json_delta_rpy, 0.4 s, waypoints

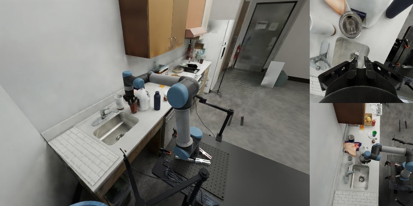R 590 36 351, 1 0 -100, -96 -29 -1, 21. Camera -75 686 984, 44 -70 -57, -85 -53 0

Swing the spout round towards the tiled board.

{"arm": {"position": {"x": 107.5, "y": 62.4, "z": -58.8}, "rotation": {"roll": -0.1, "pitch": 0.5, "yaw": -11.8}, "grip": 0.00}}
